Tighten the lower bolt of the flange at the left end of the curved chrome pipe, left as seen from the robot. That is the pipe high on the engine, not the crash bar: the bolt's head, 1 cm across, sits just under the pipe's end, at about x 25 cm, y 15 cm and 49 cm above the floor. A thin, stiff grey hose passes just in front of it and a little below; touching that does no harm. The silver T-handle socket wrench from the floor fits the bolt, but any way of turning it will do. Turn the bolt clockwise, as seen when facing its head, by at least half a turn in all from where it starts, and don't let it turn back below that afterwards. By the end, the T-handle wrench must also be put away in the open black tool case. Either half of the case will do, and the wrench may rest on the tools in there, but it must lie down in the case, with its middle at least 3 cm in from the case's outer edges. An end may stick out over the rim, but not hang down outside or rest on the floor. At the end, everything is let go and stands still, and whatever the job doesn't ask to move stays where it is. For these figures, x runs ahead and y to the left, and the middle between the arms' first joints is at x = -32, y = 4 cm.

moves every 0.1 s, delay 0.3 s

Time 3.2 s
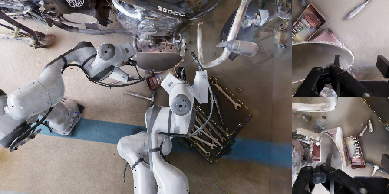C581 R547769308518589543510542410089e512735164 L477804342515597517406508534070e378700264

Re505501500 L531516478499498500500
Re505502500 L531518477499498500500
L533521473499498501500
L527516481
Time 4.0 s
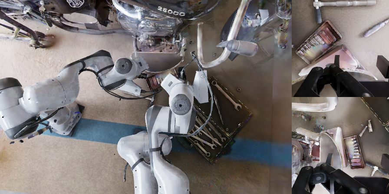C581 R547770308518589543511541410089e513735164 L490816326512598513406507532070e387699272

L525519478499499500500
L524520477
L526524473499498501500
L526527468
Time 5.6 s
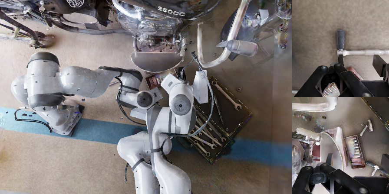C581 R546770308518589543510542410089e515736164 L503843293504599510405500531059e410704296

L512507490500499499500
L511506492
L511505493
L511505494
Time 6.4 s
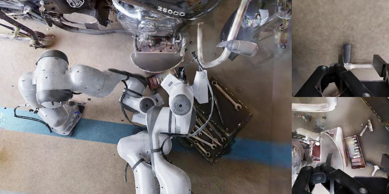C581 R546770308518589543510542410089e515736164 L505849286502600509405499531059e416708300

L509498500
L509498500
L509498500
L508499500
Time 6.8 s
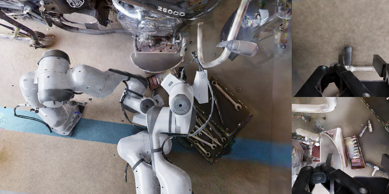C581 R547770308518589543510541409089e515736164 L505850285502600509405499531059e417709300

L505500500
L502500500
hold
hold
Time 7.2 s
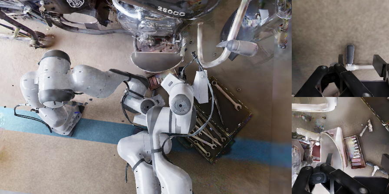C581 R547770308518589543510542410089e516737164 L507850285503599510405500530059e418709300

hold
L501506501500499500488
L502512503500499500488
L503516503500499501490
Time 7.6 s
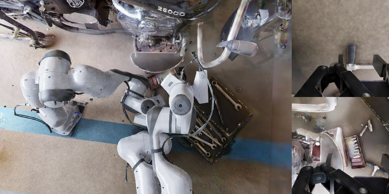C581 R547769308518589543510542410089e516737164 L507850285503599510405500530059e418709300

L503513501
L504512500499499500490
L504510500499499500490
L504509501500500500492
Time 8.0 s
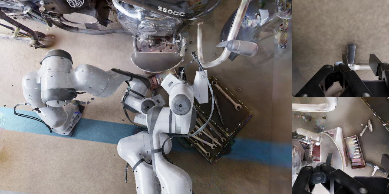C581 R547769308518589543510542410089e516737164 L507852286503599511404500529046e420710301

L503509501
L504509501
L503508500500499500500
L503506500
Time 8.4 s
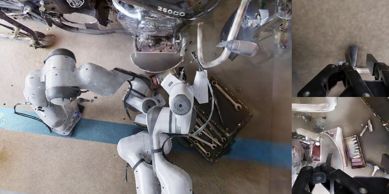C581 R547769308518589543510542410089e516737164 L508856287503599510404500529036e423712303

L502503500
L502501499
hold
hold
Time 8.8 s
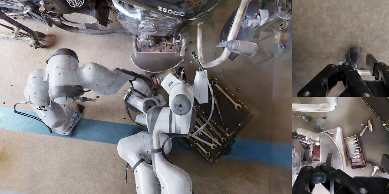C581 R547769308518589543510542410089e516737164 L508858287502599510404499528036e424714303

hold
L501502501
L501505503
L501506503
L501508503
L501509502
L501508502
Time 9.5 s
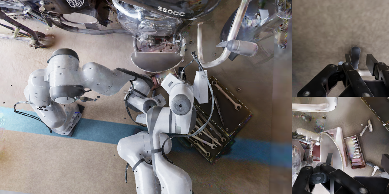C581 R547769308518589543510542410089e516737164 L509859287502599511404499528036e425714304

L501508501
L501507500
L501506500
L501505499
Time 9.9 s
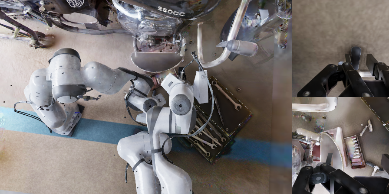C581 R547769308518589543510542410089e516737164 L509861288502599511404499528036e426715304

L501505499
L501504500
L501505500
L501505500
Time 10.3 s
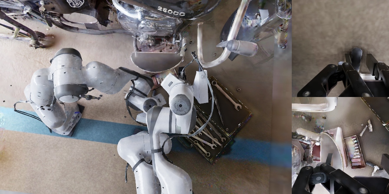C581 R547770308518589543510542410089e516737164 L509863288502599511404499528036e428716305

L501505500
L501505499
L500500500
hold
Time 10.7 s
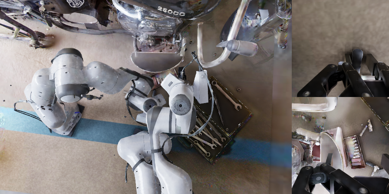C581 R547770308518589543510542410089e516737164 L509864288502599511404499528036e428717305

hold
hold
L500500500500500500463
L500500500500500500463
L499500500500500500466
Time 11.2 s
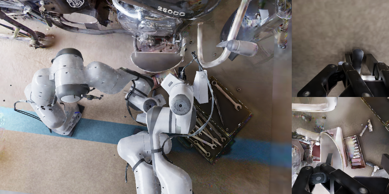C581 R547770308518589543510542410089e516737164 L509864289503599511404499528036e429717305

L498501500500500501475
L497498500500500501481
L497498500500500501481
L497498500500500501481
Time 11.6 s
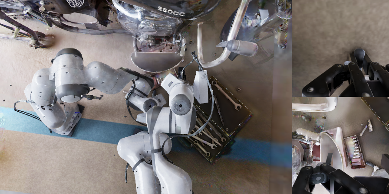C581 R547770308518589543510542410089e516737164 L509864288503599511404500528019e428717305

L497498500
L497498500
L497498500
L497498500
L497498500
L497498500
L497498500
L497498500
L497498501
L497498501
L497498501
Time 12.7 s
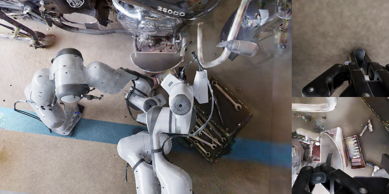C581 R547770308518589543510542410089e516737164 L509864288503599510404500527019e428717305

L498498501
L499498501
L499498501
L499498501
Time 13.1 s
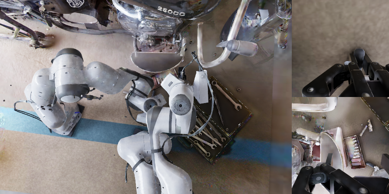C581 R547770308518589543510542410089e516737164 L509864288502599510404499528019e428717305

L500498501
L501498501
L502499500
L501499500
hold
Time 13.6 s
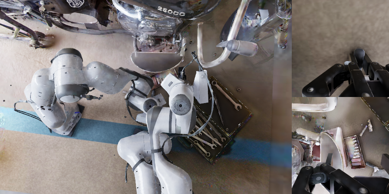C581 R547770308518589543510542410089e516737164 L508864288502599511404499528019e428717305

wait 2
L500491499
L500481498
L497468500
L492458503
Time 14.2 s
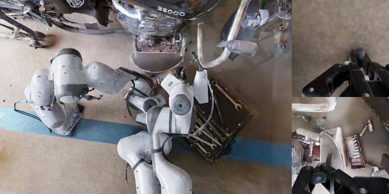C581 R547770308518589543510542410089e516737164 L508863289502599511404499528019e427716305

L482456510502504500490
L472458515503508499490
L468465518503509499490
R493499504500497496494 L463469521503511499490
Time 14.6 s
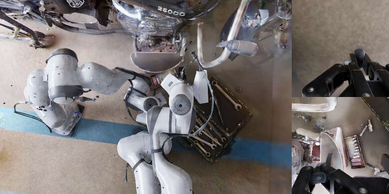C581 R547770308518589543510542410089e516737164 L508856287502600509404500528019e422712303

R486498507500493492494 L462471521503512498490
R480497511500489489500 L464471521503513497490
R475496514500487487494 L465469523504514496490
R474495515500485486494 L466466524505515495490
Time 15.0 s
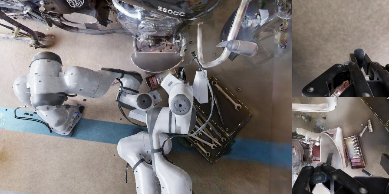C581 R546770308519588543511541410085e516737164 L500846292502600509407498537019e410704295

R476495513500485486495e511499504 L471467523505515495490
R477496513500485486494e511498505 L473464524506515495490
R477496513500485487494 L474462523505516495490
R477495513499485487500 L473461521504517496490
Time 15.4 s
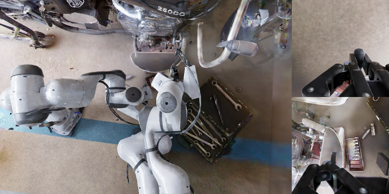C581 R540769312525586544525538411076e519736165 L488839297503600508413499549019e397700281

R477495513499485487495 L473460520503517497490
R478495513499485487495 L473459519502517497490
R479496514499486487500 L474458518502518497490
R483497511499488489500 L480466512501515497490
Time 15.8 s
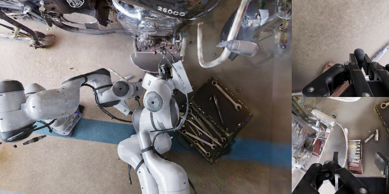C581 R533768315530583547540534415069e522735167 L479830305507599511421499562019e383699269

R483497511499488489494 L481466512501515498490
R482497511499488489494 L480465512501516498490
R481496511499487488500 L479462515501517498490
R484497509499489490500e507494507 L483468512501514498490
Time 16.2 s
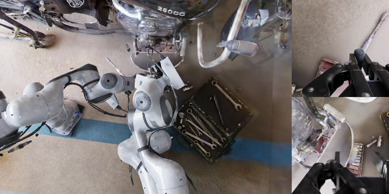C581 R528767319534580550553528420064e524733169 L471820312511599511432499574019e369701262

R483497509499489489494e508494508 L482467513501515498490
R482497510499488488494 L481466515501516499490
R479497510498487487500 L479462519502518499490
R483498508498490490500 L483468516502514499490
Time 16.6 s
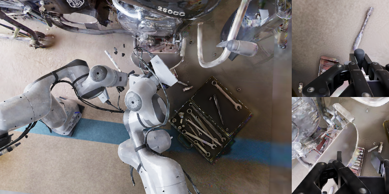C581 R523766321537576553563521425058e525731171 L465812317514599510444500583019e358705257

R483498508498489489495 L484466517502515500490
R483497509498489488495 L484464518503516500490
R480497510498487486500 L482460522503518500490
R478497510498487485500 L483455524502519500490
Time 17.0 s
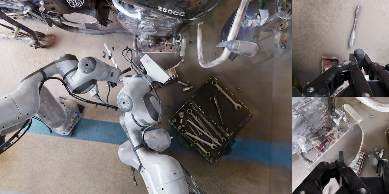C581 R518765324540573556571514431052e527729173 L459803322517598508456500590019e350709254

R477498510498486484500 L483452526502519500490
R478498509498487485500e502489512 L485453525502518500490
R478499509497487485500e502489512 L486453526502518501490
R478498509497487484500 L486453527503519501490
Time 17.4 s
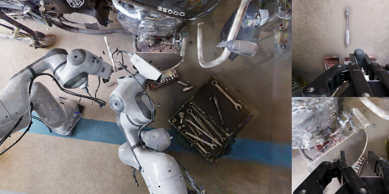C581 R513764326543568559579503439047e527727176 L453794327520598507473499596019e344713253

R480498508497488485500 L488457526502517501490
R480498507497488484500 L488455527502517501490
R480498507497488483500 L488454528502518502490
R481499506497488484500 L489456528502517502490
